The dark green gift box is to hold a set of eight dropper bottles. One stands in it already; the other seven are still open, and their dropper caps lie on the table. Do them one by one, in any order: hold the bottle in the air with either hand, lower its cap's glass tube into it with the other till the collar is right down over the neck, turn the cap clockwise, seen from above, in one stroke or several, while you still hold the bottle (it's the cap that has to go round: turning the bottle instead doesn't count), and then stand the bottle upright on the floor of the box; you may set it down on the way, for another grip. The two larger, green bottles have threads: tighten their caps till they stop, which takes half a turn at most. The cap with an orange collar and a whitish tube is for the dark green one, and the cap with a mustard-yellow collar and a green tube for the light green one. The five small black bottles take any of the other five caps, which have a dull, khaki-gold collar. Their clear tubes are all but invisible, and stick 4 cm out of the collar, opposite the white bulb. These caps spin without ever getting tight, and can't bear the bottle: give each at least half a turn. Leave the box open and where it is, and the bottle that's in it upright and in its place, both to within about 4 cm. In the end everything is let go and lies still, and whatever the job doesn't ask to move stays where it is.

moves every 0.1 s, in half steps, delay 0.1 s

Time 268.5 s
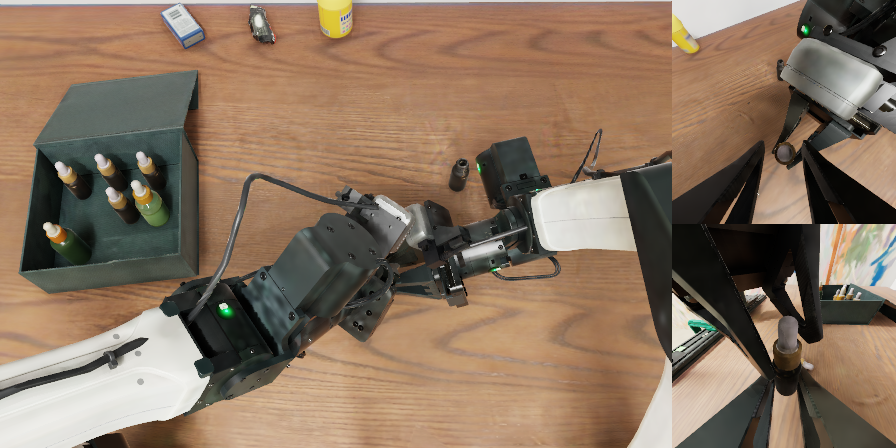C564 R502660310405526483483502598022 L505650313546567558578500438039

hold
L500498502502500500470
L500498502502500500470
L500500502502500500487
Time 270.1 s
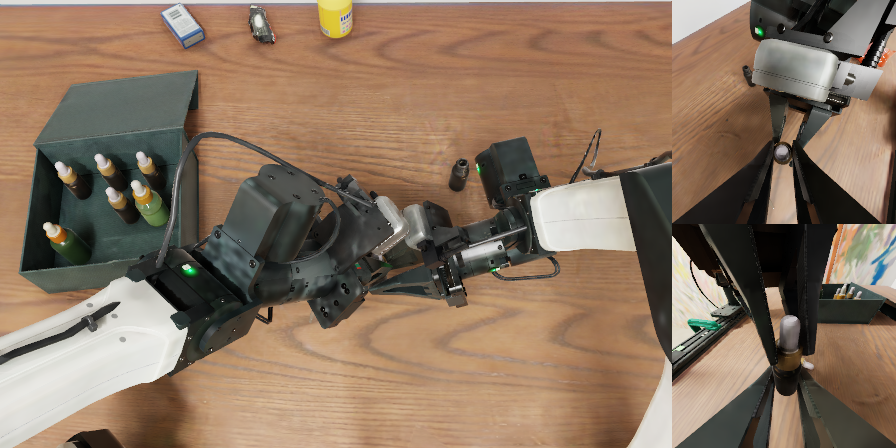C564 R502661310405527483483502598022 L506650312570566528540497408019

L502502502508576502490
L502502502508576498490
L502500502510576496490
L502500504512576493490
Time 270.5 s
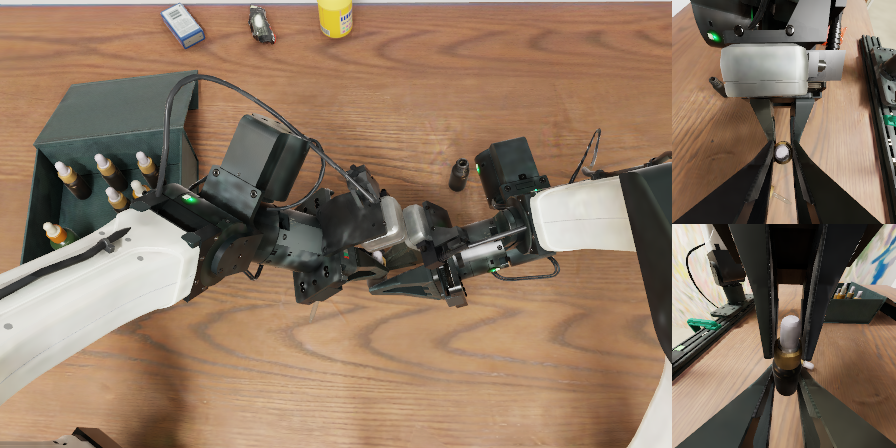C564 R502660310405527483483503598022 L506650311574567500504495400019

L500502506512576491490
L498504508512574491490
L498506510512574489490
L500506506514574489490
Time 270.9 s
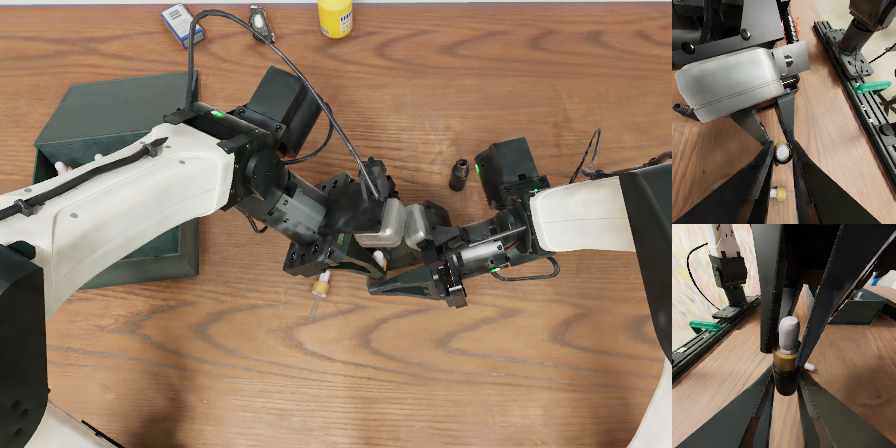C564 R501660310405525482482503598022 L506649310569567471467493406019

R502504502 L502508504514574489490
R502504504 L504506504514564489490
R502506504 L506506502514554489490
R502506504 L502504508512534491523
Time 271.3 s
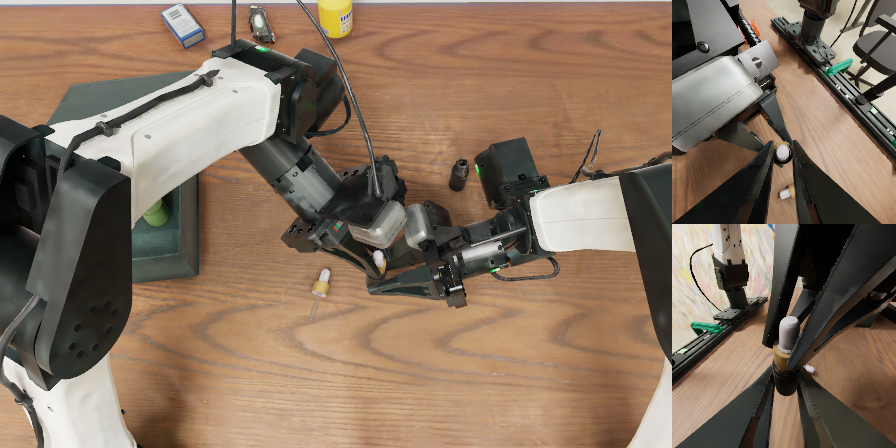C564 R501659310405524482482503598022 L505649309557566451439495421019

R502506504 L503500512510520492523
R502506504 L499498516506508494515
R500506502 L497494520502502492500
R500504502 L493480524500500492513
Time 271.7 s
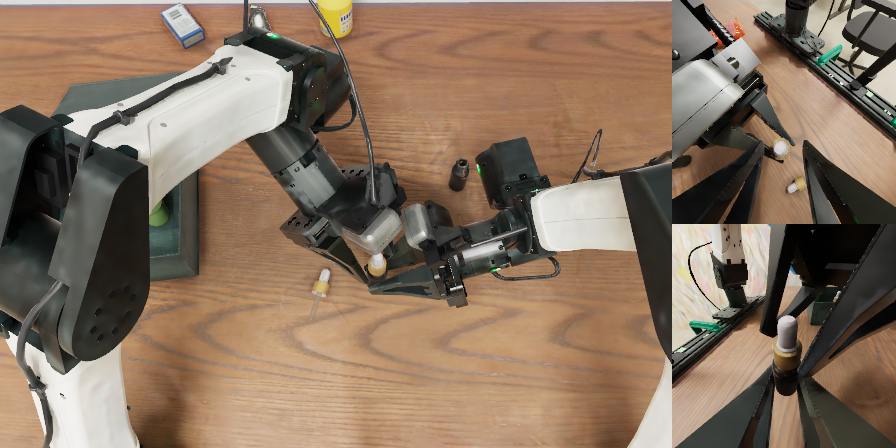C564 R502660310405525482482502598022 L504649309553568450432499426040

L489466529500498492513
L483456531500494492506
L477452529498488490500
L481460521500466490500
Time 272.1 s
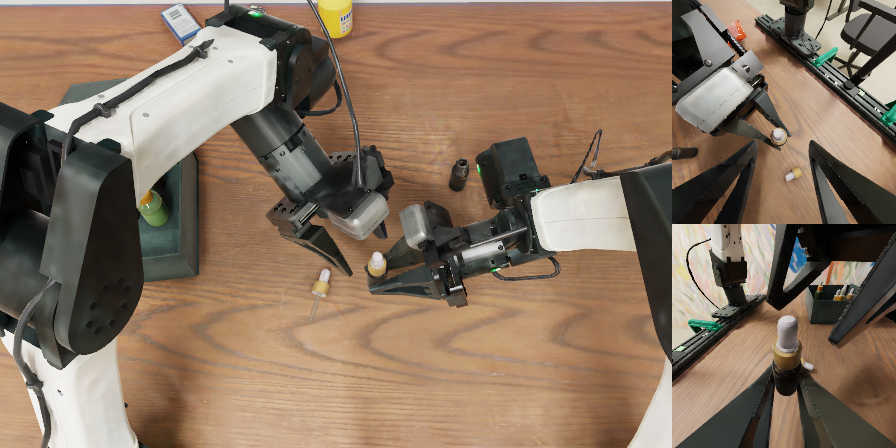C564 R502660310405526482482502598022 L500644311554568450434497425053

L491466512502446490500
L499466486498428490500
L506468468486418491500
L506474462476408491500
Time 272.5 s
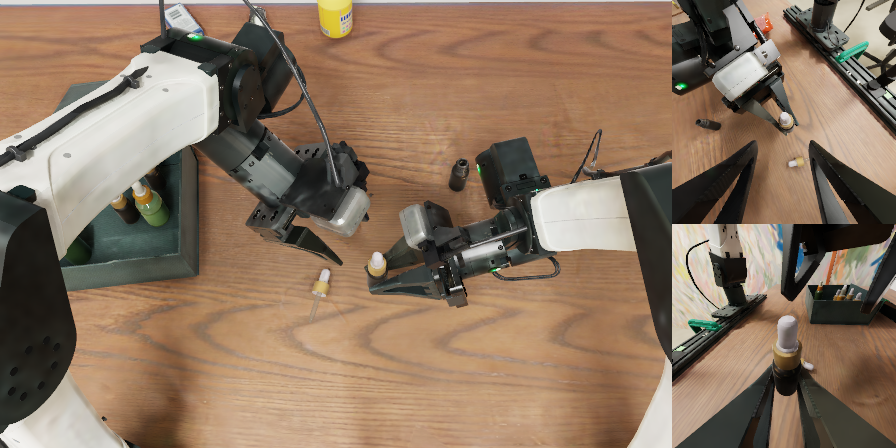C564 R502660310405526482482502598022 L498643314568571479459512410053

L504480464467402490500
L504486462463396490500
L502494466464390492500
L501502474466386492500
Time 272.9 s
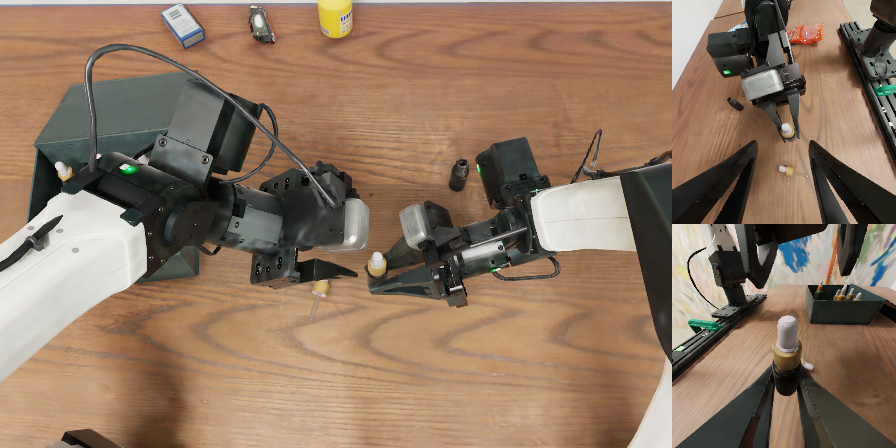C564 R502660310405526482482502598022 L499639308576564513506514401053

L497508484468382494500
L498506500472382493500
L501500518480382493500
L506504534490380492500
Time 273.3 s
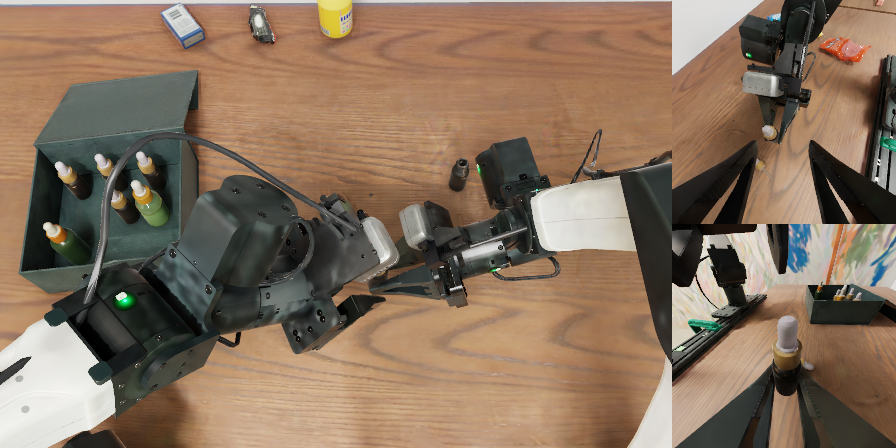C564 R502660310405526482482502598022 L503639302563566540551503414053

L508508544496380492500
L503520564500390492493
L498522578506404492493
L495526564506434490488
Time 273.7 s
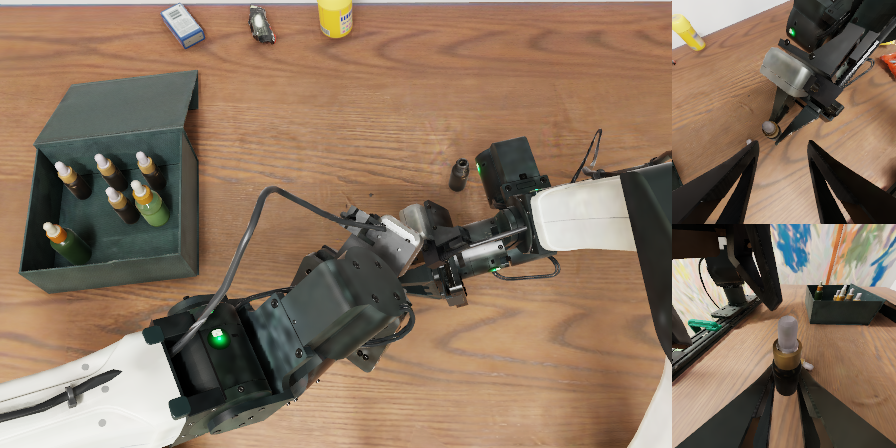C564 R502660310405526483482502598022 L504646308533570564587504450047

L504524544508462490492
L507506526506480490500
L501510512502490498500
L498508506500494500500
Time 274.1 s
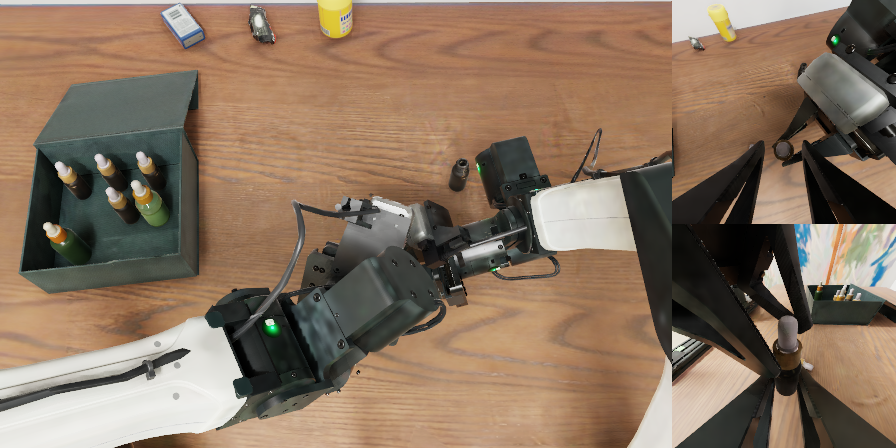C564 R502660310405526483482502598022 L504648312526566571593501464039

L500508506
L500510504
L502510504
L500508502
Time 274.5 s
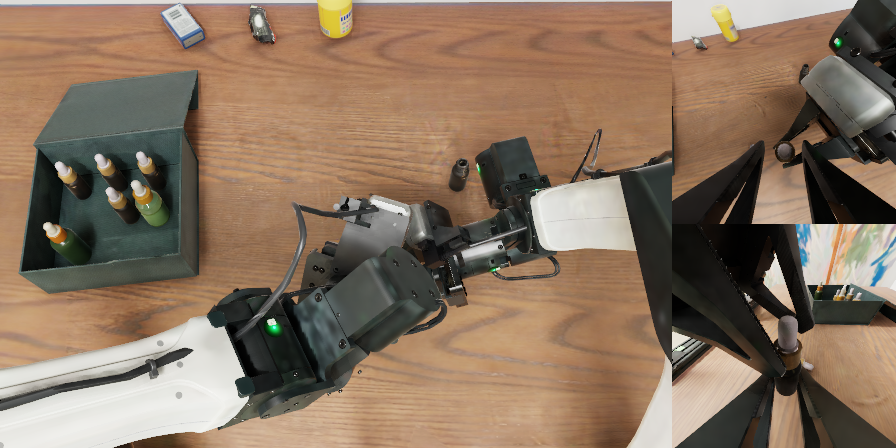C564 R502660310405526482482502598022 L504649313526566571594501465039

L500504502
hold
hold
L502500500500500500470
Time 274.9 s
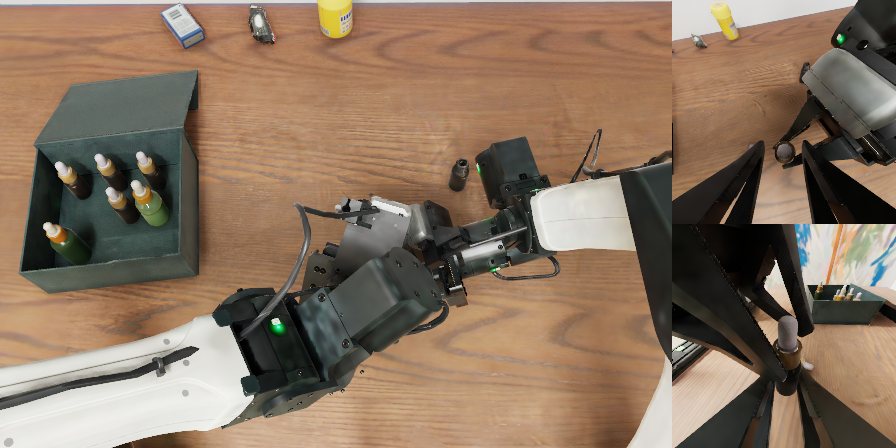C564 R502660310405526482482502598022 L504649313525566571594501465039

L502500500500500500470
L500498502500500500487
L498498502500500502491
L500500500500500500491
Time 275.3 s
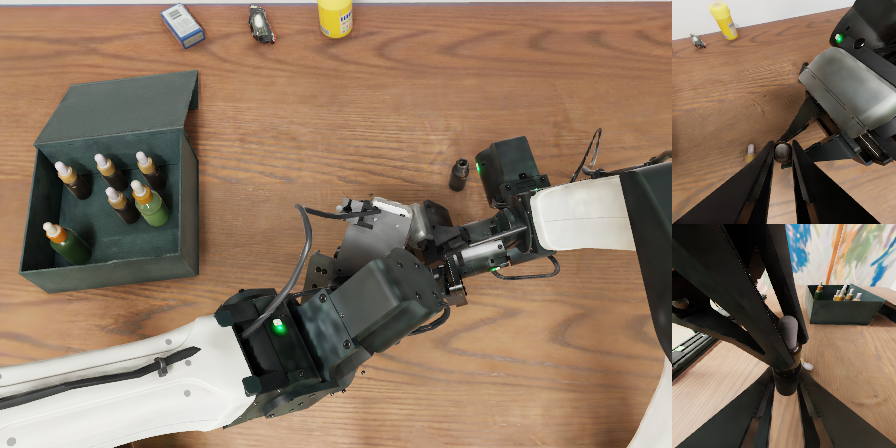C564 R502660310405526482482502598022 L505649313526566571594501465019

L500498500500500500491
L498506496500512500490
L494512494500522498490
L496512492500544500490
R500496498 L496508490498560502490
R500494498 L498508490500572508490
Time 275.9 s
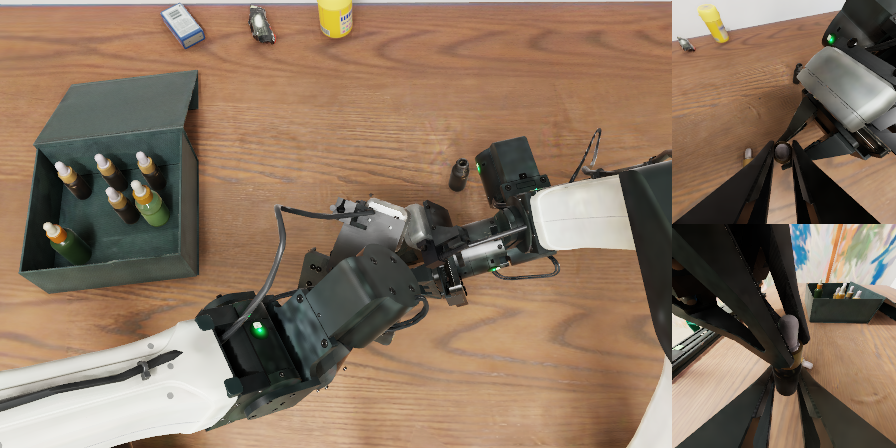C564 R502661311405527483483502598022 L505650313538564566588497452019

R500496498 L499508488502578510490
R500496496 L504506490504582510490
R500496496 L508504494504584508490
R500496496 L506502494506584506490
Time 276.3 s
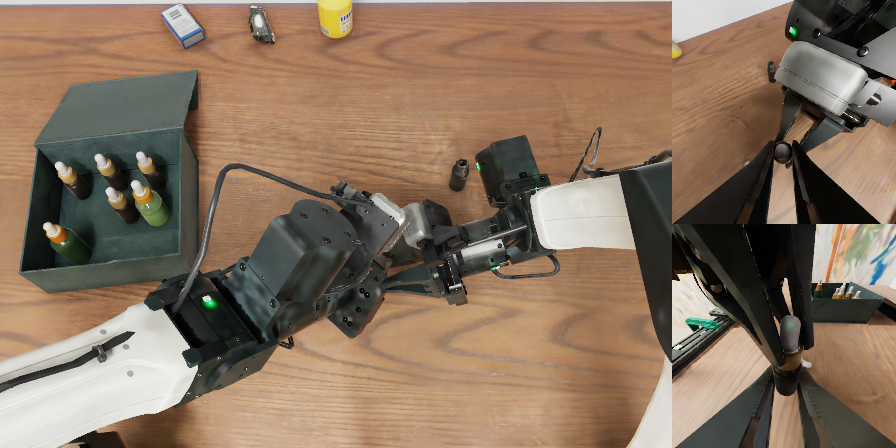C564 R502661311405528483483502599022 L506650313559566547564496424019

R500494496 L506500496508584506490
R498494494 L506500494508584504490
R498494496 L506500496510582502490
R498494496 L504498496512582497490
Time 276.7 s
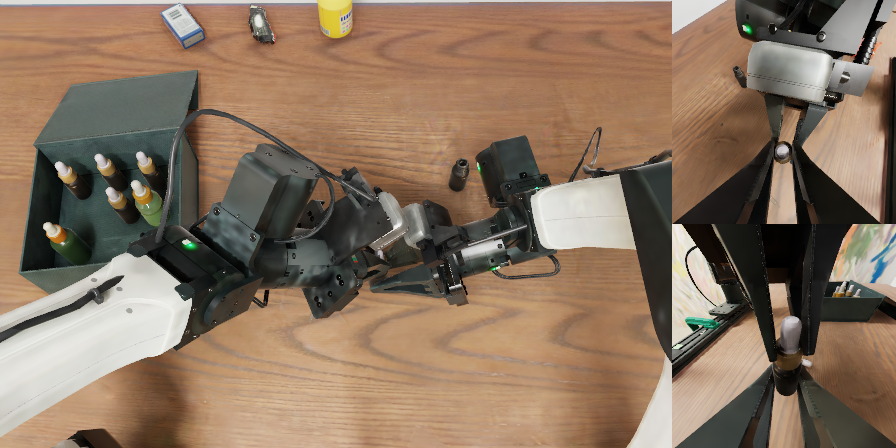C564 R502661311405528483483502599022 L506650312572567518530495405019

R500494496 L502500496512582495490
R500496496 L502500496514582495490
R500496498 L502500498516582493490
L500502502516580491490
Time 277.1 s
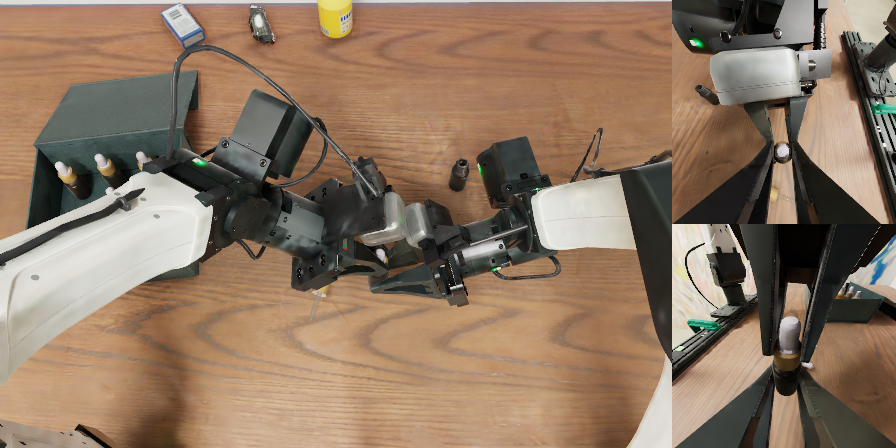C564 R502660311405526483483503598022 L507650311574567491495492400019

L500506504516580489490
L502506502517580489490
R500504502 L506508500519582489490
R500504504 L508506498519570487490
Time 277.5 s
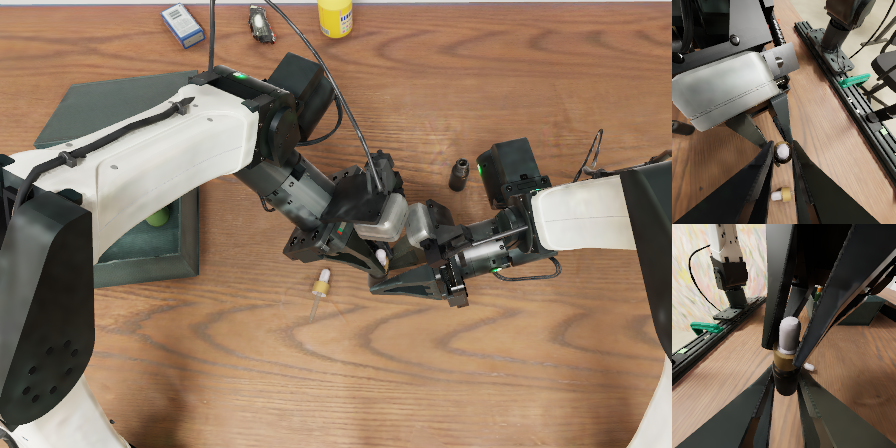C564 R502659310405524482482504598022 L506649310563565459453490412019

R500506504 L508506498519560487490
R500504504 L506502502517540489524
R500504504 L504498506516524491524
R500504504 L498494510510512492516
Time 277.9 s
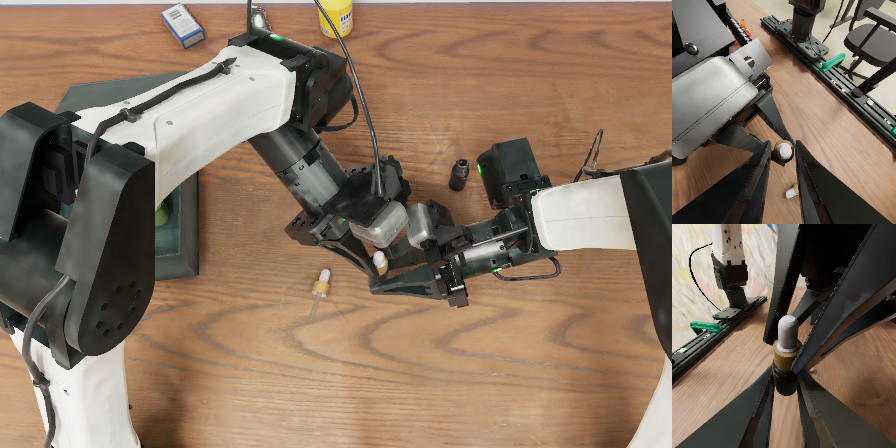C564 R502660310405525482482503598022 L505650310554567449435495424041

R500504502 L497488514506504492500
R500504502 L495474516502502490505
R502504502 L495462518500500490505
R502504500 L489448527502500490500
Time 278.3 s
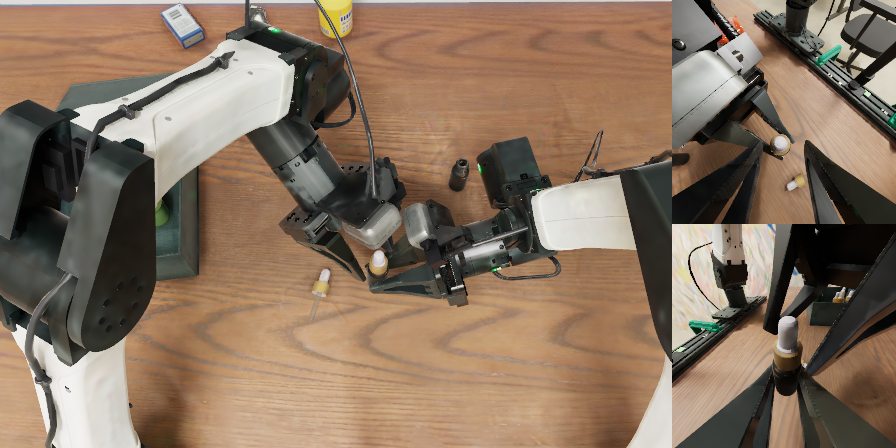C564 R502660310405525482482502598022 L503648311553568449433496426045

L485440529504502490500
L491452522504502490500
L499468512501502488500
L504484504500502490500
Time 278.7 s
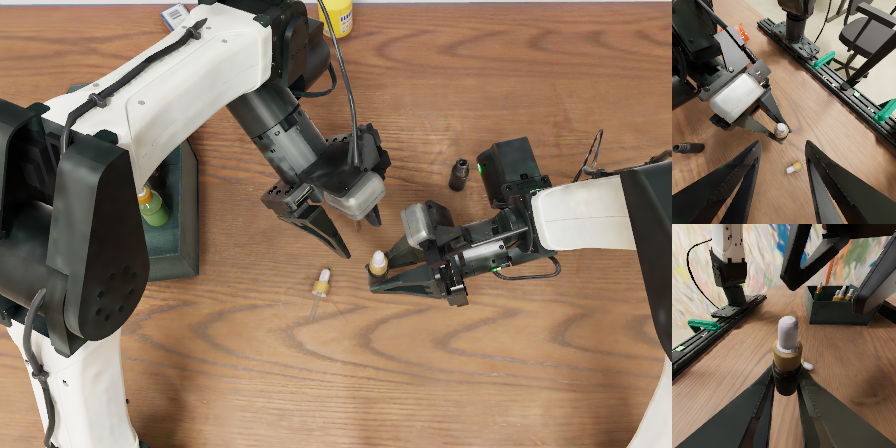C564 R502660311405526483483502598022 L500641313553568449433496426045

L506488504500502490500
L508490506500500490500
L508490506500500490500
L508490506500500490500
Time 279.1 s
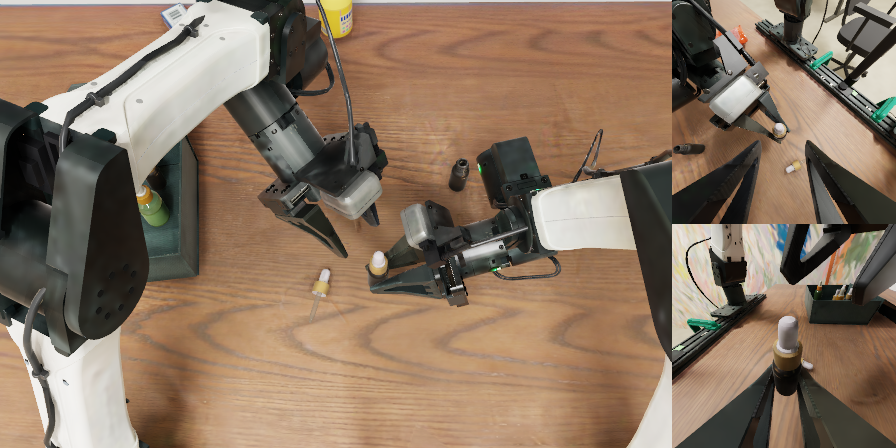C564 R502660311405526483483502598022 L500641313553568449432497427045

L510490506500500492500
L510490504498498492500
L510490500498498492500
L508492500498498494500
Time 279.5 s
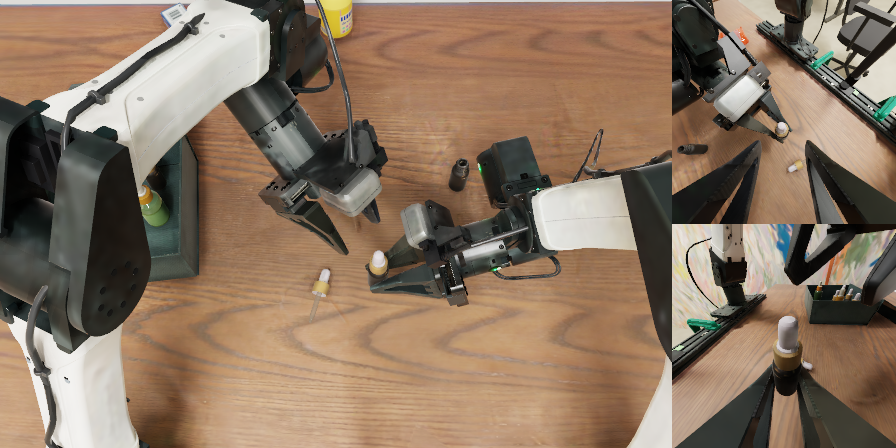C564 R502660311405526483483502598022 L500640314554567449432499427045

L504494500
L502496500
hold
hold
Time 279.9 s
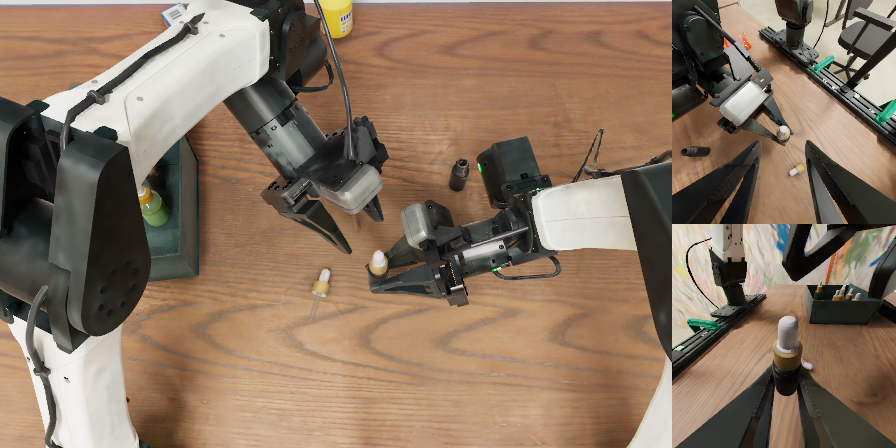C564 R502660311405526483483502598022 L501639314555565448432499426045

hold
R500510500500506500490
R502520502500514500490
R504530498492520498490
R506536494480524497490
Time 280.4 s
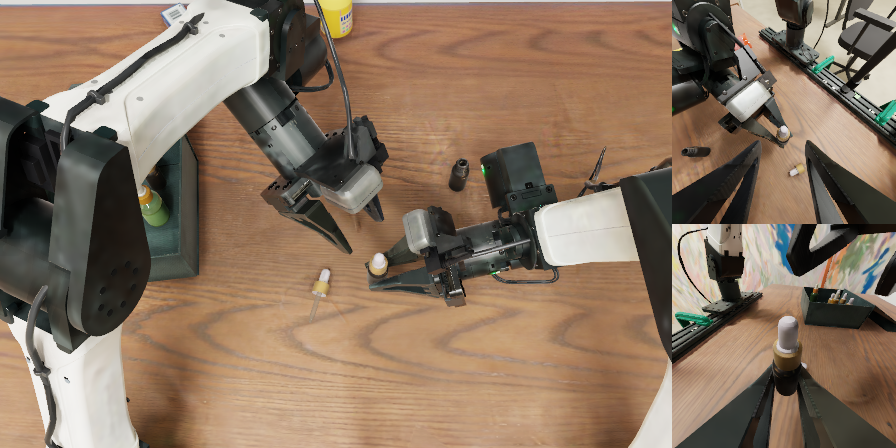C564 R502662312404525490487492599022 L501639314555565448432499426045

R506542494476526495490
R506550494472526495490
R506568494470522493490
R506582492468518492490
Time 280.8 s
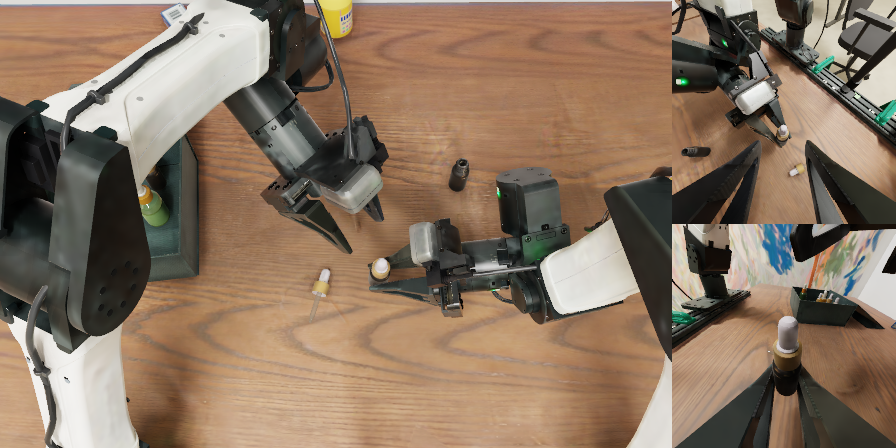C564 R503665312403523501499491600022 L501639314555565448432499426046

R504576494474512493490
R502564494482508495490
R500552494488504495490
R500546492490502494490
